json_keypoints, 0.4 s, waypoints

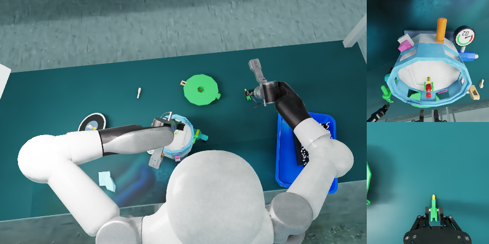R 603 -309 45, 48 8 -87, 16 -99 0, 20. L 417 56 199, 44 -21 -87, 44 90 0, 21. Camera 8 51 1260, 36 -2 -93, -9 -100 -1
{"right": {"points": [546.0, -318.9, 150.2, 600.2, -289.5, 45.3, 606.6, -329.5, 45.2]}, "left": {"points": [364.0, 82.1, 303.5, 426.0, 74.8, 199.0, 407.9, 38.1, 198.9]}}

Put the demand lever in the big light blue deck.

{"right": {"points": [559.9, -318.8, 121.6, 614.0, -289.6, 16.6, 620.3, -329.0, 16.5]}, "left": {"points": [364.3, 82.3, 303.6, 426.2, 75.0, 199.0, 407.9, 38.0, 198.9]}}
